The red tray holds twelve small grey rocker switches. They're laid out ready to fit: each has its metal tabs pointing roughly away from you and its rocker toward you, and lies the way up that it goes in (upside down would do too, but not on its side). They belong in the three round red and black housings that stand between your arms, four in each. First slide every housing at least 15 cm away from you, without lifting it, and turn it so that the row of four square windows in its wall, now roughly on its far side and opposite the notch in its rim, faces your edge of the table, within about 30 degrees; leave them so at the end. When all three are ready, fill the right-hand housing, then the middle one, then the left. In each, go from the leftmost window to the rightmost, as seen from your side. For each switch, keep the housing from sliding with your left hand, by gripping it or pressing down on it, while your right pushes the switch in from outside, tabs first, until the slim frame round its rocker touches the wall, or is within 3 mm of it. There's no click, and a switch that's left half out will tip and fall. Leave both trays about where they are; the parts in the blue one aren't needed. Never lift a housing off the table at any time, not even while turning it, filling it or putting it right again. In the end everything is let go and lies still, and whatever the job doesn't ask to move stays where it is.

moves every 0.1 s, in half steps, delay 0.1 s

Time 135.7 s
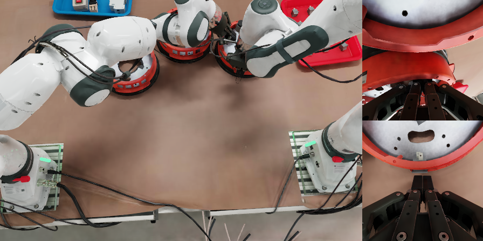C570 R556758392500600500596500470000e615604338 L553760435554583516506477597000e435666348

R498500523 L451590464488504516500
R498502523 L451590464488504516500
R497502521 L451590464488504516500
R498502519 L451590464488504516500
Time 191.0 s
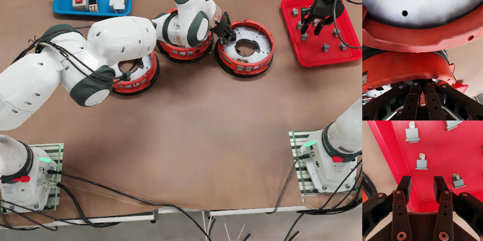C570 R627755437500599487600499491038e624608356 L553760435554583516506477597000e435666348

R498494495 L451590464488504516500
R498494495 L451590464488504516500
R498494495 L451590464488504516500
R498496495 L451590464488504516500
R499498493 L451590464488504516500
R500500491 L451590464488504516500
R501502494 L451590464488504516500
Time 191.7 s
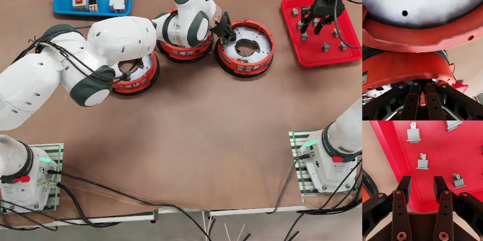C570 R626754437499599488600500491038e624608355 L553760435554583516506477597000e435666348

L451590464488504516500
L451590464488504516500
L451590464488504516500
L451590464488504516500
R502514501 L451590464488504516500
R502528501 L451590464488504516500
R502542501 L451590464488504516500
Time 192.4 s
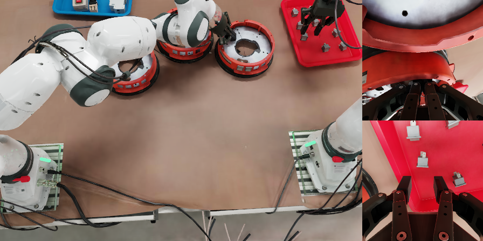C570 R626755436499599487600500491038e624608355 L553760435554583516506477597000e435666348

R500550504 L451590464488504516500
R503550508 L451590464488504516500
R504550511 L451590464488504516500
R505546513 L451590464488504516500
